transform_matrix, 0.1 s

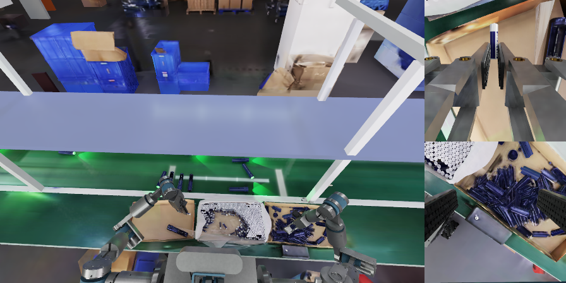R 334 -410 217, 20 6 -98, 59 -80 7, 92. L 432 193 87, -4 -19 -98, -96 28 -1, 8. Camera -58 -16 1302, 67 4 -74, 4 -100 -1
right matrix: 0.778 0.594 0.203 0.334 0.595 -0.801 0.061 -0.410 0.199 0.074 -0.977 0.217; gripper: 0.092
left matrix: -0.280 -0.959 -0.040 0.432 -0.941 0.282 -0.185 0.193 0.189 -0.014 -0.982 0.087; gripper: 0.008

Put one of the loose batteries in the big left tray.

right gripper: 0.093
left matrix: -0.259 -0.965 -0.039 0.424 -0.950 0.262 -0.172 0.241 0.176 -0.008 -0.984 0.063; gripper: 0.000
